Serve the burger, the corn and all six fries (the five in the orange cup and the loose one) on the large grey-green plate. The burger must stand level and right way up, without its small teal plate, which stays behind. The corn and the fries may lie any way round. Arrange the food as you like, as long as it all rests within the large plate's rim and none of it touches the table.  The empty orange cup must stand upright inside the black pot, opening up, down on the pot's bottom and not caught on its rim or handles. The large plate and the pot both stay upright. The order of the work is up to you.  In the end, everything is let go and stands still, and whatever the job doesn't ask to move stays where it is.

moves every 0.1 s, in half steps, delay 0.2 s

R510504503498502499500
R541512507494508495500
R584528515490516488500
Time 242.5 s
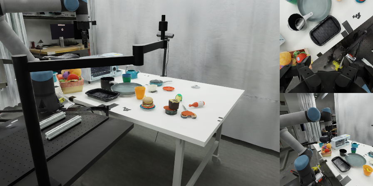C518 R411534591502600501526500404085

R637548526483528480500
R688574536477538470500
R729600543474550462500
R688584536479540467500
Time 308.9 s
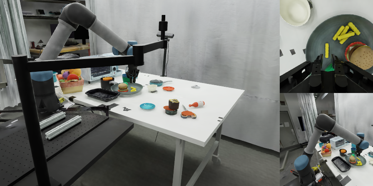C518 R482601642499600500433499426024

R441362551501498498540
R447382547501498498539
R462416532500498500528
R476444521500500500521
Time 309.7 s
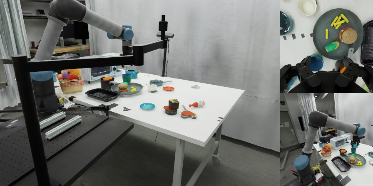C518 R472578651499600500433499425085

R500494500
hold
hold
hold
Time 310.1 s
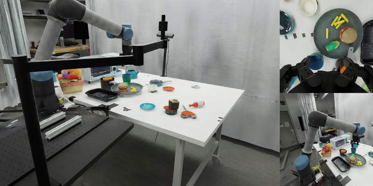C518 R472576651500600500433500425085

R498504499
R498504499
hold
hold
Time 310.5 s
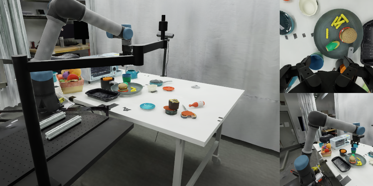C518 R472577651500600500433500425085

hold
hold
hold
hold
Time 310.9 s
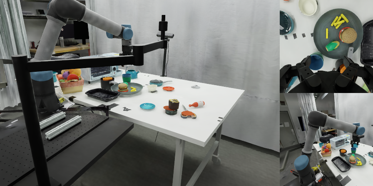C518 R472577651500600500433500425085

hold
hold
hold
hold
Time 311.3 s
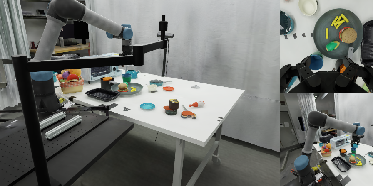C518 R472577651500600500433500425085

done
